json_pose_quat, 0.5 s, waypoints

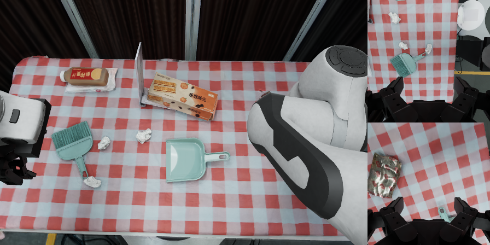R 439 -297 199, 1 0 -100, -96 29 -1, 85. L 332 248 323, 1 1 -100, -100 0 -1, 85. Camera 176 -57 872, 40 1 -92, 4 -100 1
{"right": {"position": [0.439, -0.297, 0.199], "rotation": [0.001, -0.594, 0.805, -0.003], "gripper": 0.085}, "left": {"position": [0.332, 0.248, 0.323], "rotation": [0.006, -0.709, 0.705, 0.001], "gripper": 0.085}}

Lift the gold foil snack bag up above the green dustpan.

{"right": {"position": [0.543, -0.343, 0.091], "rotation": [-0.002, -0.480, 0.877, 0.002]}}
